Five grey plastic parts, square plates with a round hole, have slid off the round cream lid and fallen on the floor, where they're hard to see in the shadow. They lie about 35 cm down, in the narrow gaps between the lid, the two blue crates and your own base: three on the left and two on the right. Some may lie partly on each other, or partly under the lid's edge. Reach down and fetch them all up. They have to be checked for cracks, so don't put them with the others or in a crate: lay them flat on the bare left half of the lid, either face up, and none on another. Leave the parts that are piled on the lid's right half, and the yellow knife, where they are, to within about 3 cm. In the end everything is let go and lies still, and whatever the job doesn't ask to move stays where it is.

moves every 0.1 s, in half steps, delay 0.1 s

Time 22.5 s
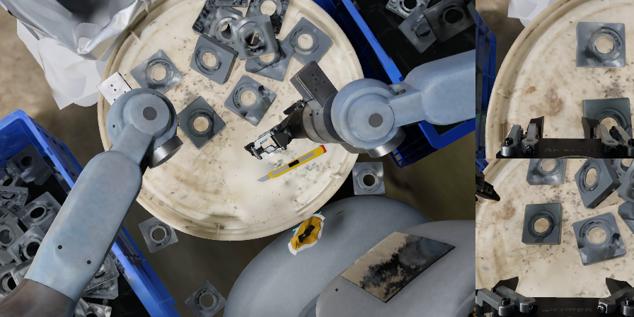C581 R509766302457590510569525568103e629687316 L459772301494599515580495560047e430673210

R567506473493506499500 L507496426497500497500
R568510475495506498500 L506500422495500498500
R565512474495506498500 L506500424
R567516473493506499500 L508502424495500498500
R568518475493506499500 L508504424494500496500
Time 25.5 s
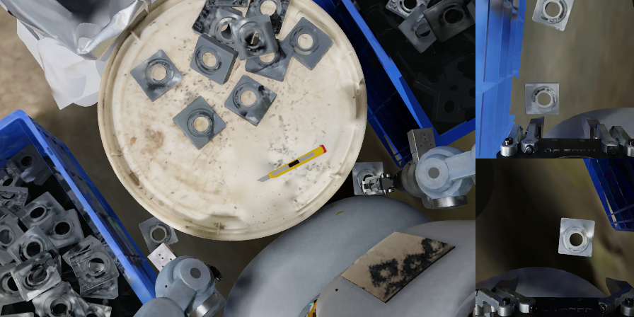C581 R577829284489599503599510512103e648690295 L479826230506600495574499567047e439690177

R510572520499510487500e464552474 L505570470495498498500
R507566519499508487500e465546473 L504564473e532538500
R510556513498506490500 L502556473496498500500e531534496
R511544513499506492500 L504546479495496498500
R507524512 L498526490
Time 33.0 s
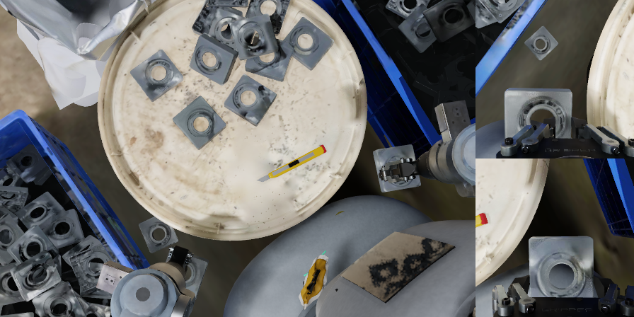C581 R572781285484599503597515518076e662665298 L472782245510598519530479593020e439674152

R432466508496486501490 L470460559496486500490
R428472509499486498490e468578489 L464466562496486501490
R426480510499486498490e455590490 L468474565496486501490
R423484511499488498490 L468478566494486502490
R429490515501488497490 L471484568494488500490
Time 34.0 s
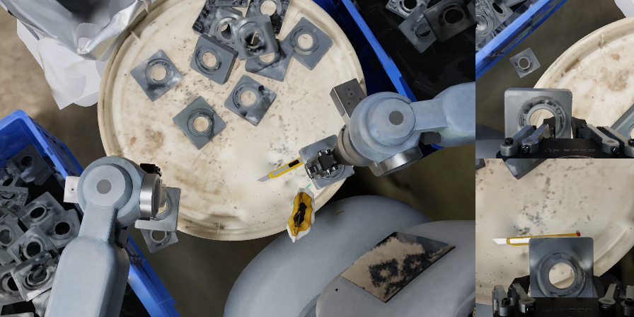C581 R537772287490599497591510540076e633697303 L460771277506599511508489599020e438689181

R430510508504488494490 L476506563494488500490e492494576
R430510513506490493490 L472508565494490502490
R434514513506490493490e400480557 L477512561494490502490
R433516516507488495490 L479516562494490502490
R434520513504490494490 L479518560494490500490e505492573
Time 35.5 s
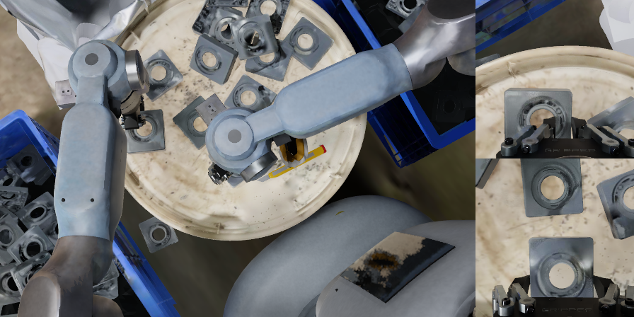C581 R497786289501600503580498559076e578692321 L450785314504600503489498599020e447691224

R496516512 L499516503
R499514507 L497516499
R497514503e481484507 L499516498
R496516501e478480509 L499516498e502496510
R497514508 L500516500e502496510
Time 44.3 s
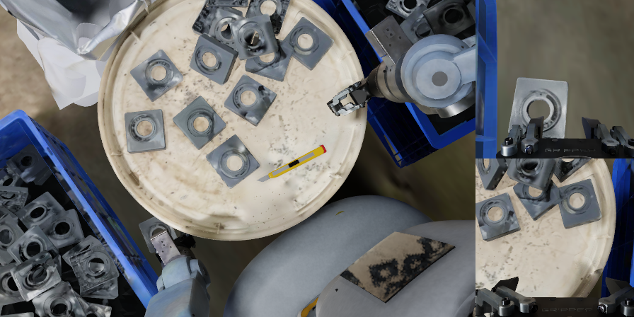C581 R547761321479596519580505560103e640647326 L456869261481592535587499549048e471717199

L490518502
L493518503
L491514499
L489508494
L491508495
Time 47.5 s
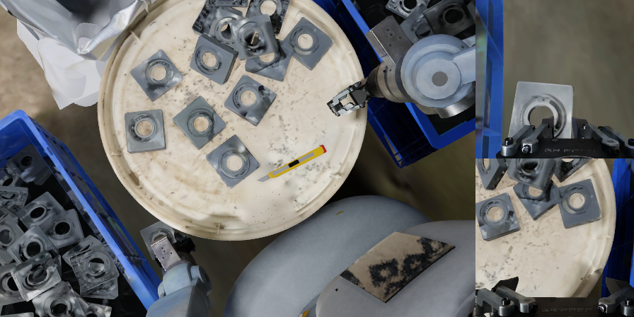C581 R547761321479596519580505560103e640647326 L456866258480590538586498551022e467715193

L551438488519494493490
L558428490520494492490
L561420486522494489490e480472413
L558418483520494490490e487470413
L549414472516490491490
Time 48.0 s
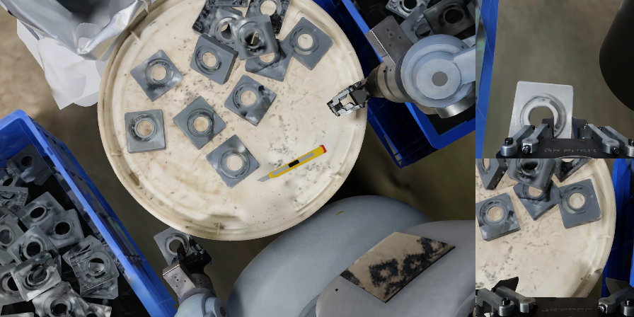C581 R547761321479596519580505560103e640647326 L467849254483584552583484553022e459708174

L545408473516492491490
L539404469512494491490
L533404465508494493490
L525398466506494493490e480440433
L524398463501494493490e482436434
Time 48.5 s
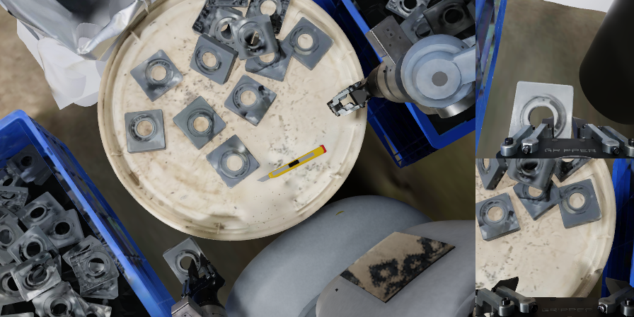C581 R547761321479596519580505560103e640647326 L475825245483579558579475557022e452695157

L515394466500494494490
L512390471500496494490
L503386481496498495490
L500384489494498496490
L493382514494500496490e477424475
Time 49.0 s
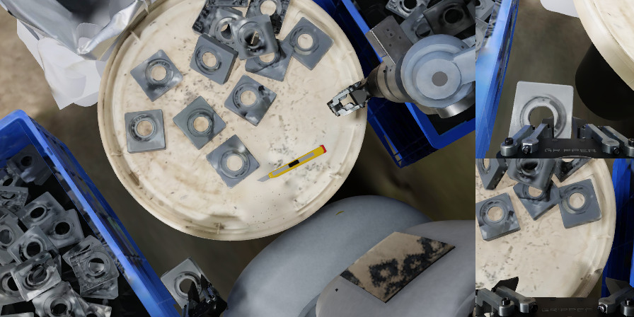C581 R547761321479596519580505560103e640647326 L477799234484582554575475561022e445676145

L487386531492502497490e482434481
L483406550494502500490
L487426559492502501490
L488444567494502500490
L489452575496504501490
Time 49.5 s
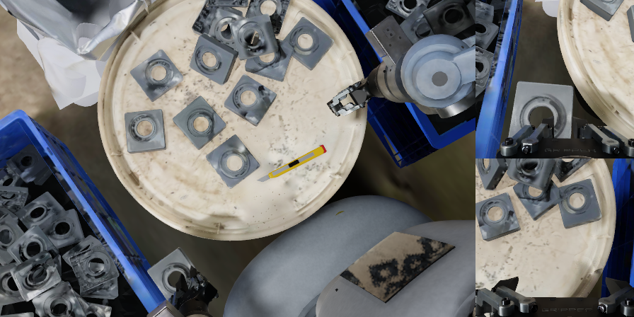C581 R547761321479596519580505560103e640647326 L473778241485588545576481562022e441666143

L492466576495504504490
L491472581495504504490
L496482581495502504490
L491488581496502506490
L499498578495502504490
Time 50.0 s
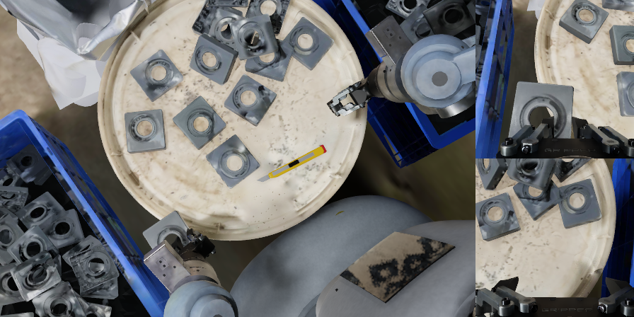C581 R547761321479596519580505560103e640647326 L472772258484591539578488561022e441679154

L497502579496500506490e524576566
L500510575496500506490e529574568
L503514572496500506490
L501522568494500507490
L504528565494500507490
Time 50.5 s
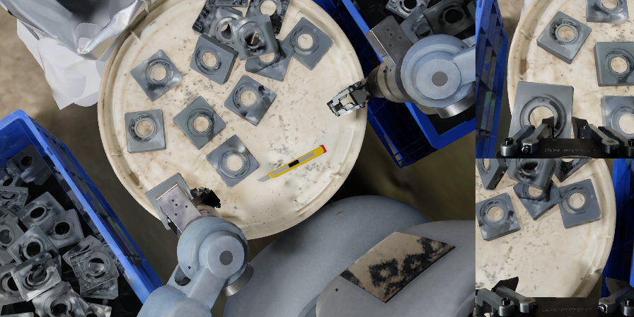C581 R547761321479596519580505560103e640647326 L473774276480592534580495560022e446696170

L502520538
L500524526
L499530524499502503490
L504530526496502501490
L504522520
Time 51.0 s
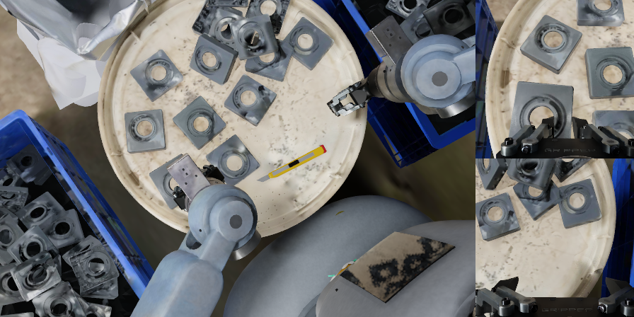C581 R547761321479596519580505560103e640647326 L474781284477592532580499560022e450702180

L501518513
L500518506
L502518506
L502516506
L504514505
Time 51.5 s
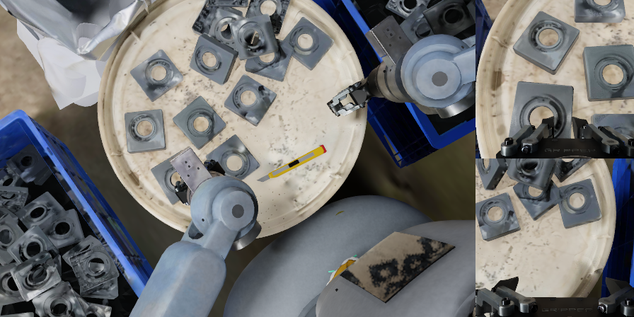C581 R547761321479596519580505560103e640647326 L474785287476592531580500560022e451704183

L504514505
L504514505
L503512503
L503506503
L503502503
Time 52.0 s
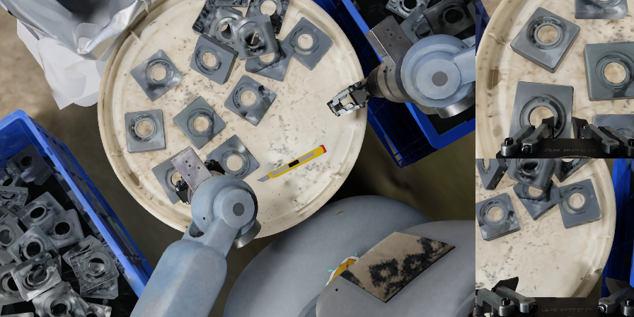C581 R547761321479596519580505560103e640647326 L474788287476592531580501560022e452705184

L503500503
L503500503
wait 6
L500500500501500502516
L500500500501500502516
L501502497498500501513
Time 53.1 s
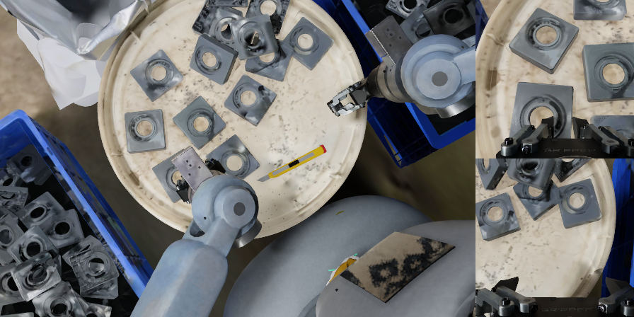C581 R547761321479596519580505560103e640647326 L474788288476592531580500560028e452705184

L501502497498500501505
hold
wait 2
L503482490
L507464484
L509442479501502497500
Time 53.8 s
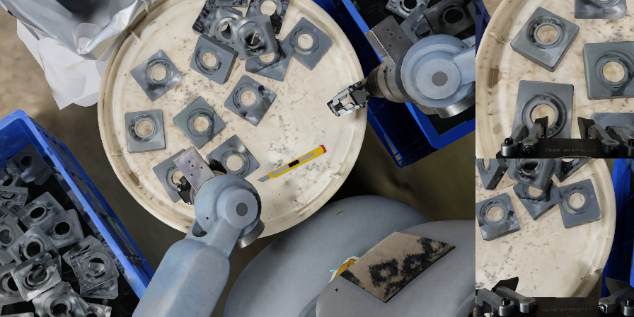C581 R547761321479596519580505560103e640647326 L475786286476592530580501560037e452704184

L505428474
L488422470504500500500
L479426468506500500500
L467440466506500498540
L465448471506500498540
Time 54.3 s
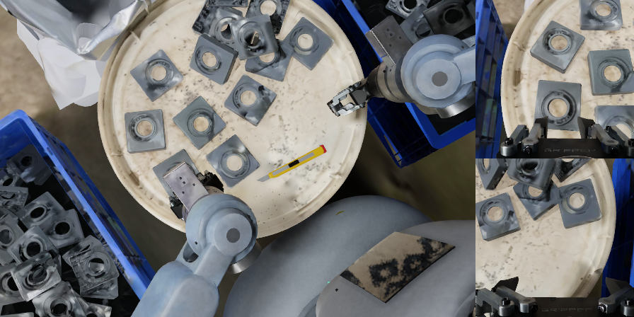C581 R547761321479596519580505560103e640647326 L472770279477592532580499560042e447698176

L462452470504500500540
L463454472504500500537
L463456472506500500525
L460456471506500500513
L461456468
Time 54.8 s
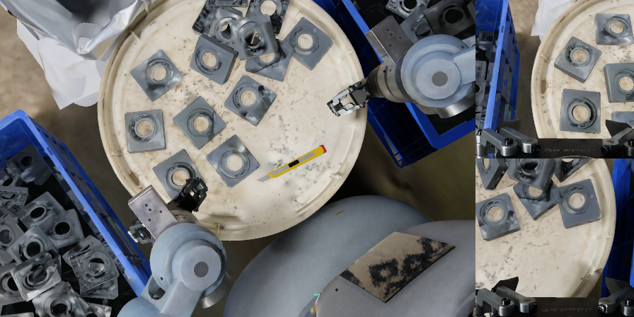C581 R547761321479596519580505560103e640647326 L463759271478591536580496560102e440685163

L460454471504500500500
L461456472506500500500e483420451
L460458469506500500500
L474472484
L490488496
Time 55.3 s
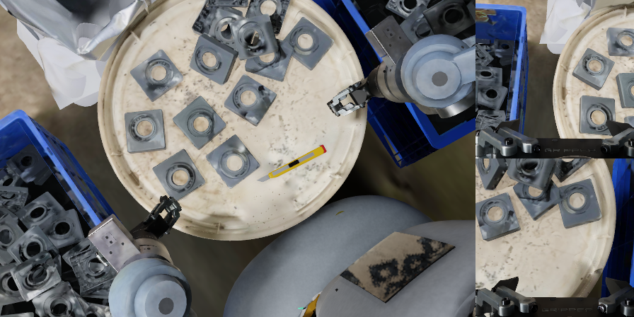C581 R547761321479596519580505560103e640647326 L453749263478589539580493560103e436667152

L503496501
hold
hold
hold
hold
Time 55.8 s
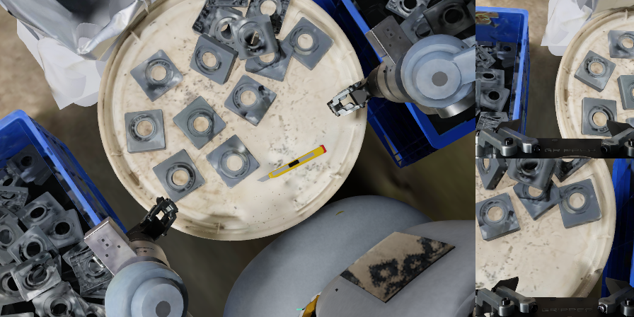C581 R547761321479596519580505560103e640647326 L453748263478589540580493560103e436666151

hold
hold
hold
hold
hold
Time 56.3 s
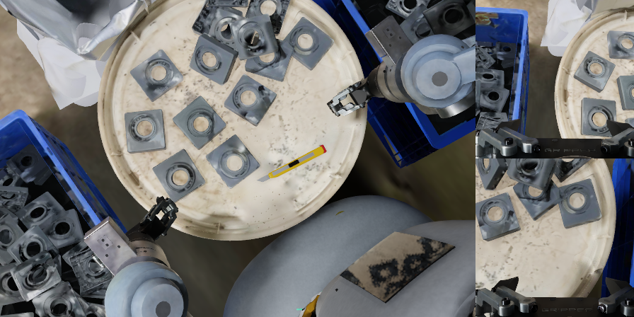C581 R547761321479596519580505560103e640647326 L453748263478589540580493560103e436666151

hold
hold
hold
hold
hold
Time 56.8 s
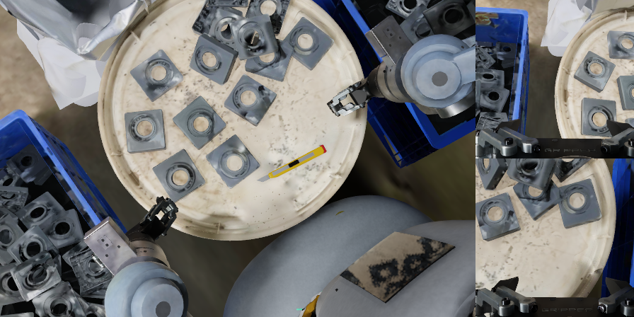C581 R547761321479596519580505560103e640647326 L453748263478589540580493560103e436666151

done
